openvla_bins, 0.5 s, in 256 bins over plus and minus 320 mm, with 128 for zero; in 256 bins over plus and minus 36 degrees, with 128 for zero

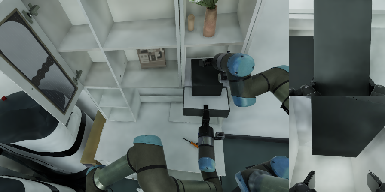R 337 -181 891, 3 -26 97, -99 15 7, 87. L 340 77 997, 17 -82 55, 19 57 80, 73. Camera 1388, -18 -58 -79

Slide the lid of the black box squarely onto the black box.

132 115 170 142 123 139 254 128 128 128 128 128 128 96
